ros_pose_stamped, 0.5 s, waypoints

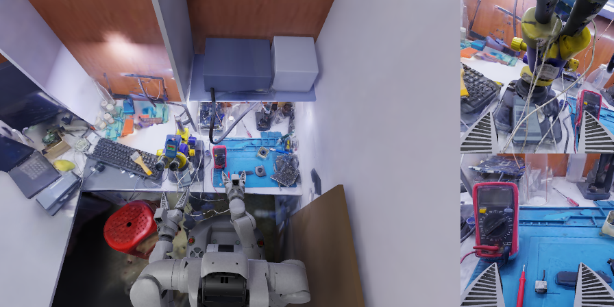R 495 -27 51, 79 6 -61, 8 -100 0, 110. L 342 258 177, 93 0 -37, 13 -94 32, 119. Camera 58 -6 1338, 40 0 -92, 4 -100 1
right_pose: {position: {x: 0.4953, y: -0.0272, z: 0.0509}, orientation: {x: -0.896, y: -0.036, z: -0.443, w: 0.018}}
right_gripper: {position: 0.1100}
left_pose: {position: {x: 0.3424, y: 0.2582, z: 0.1769}, orientation: {x: 0.813, y: 0.146, z: 0.555, w: 0.097}}
left_gripper: {position: 0.1190}

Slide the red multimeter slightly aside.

right_pose: {position: {x: 0.4974, y: -0.0242, z: 0.0562}, orientation: {x: -0.894, y: -0.036, z: -0.447, w: 0.018}}
right_gripper: {position: 0.1160}
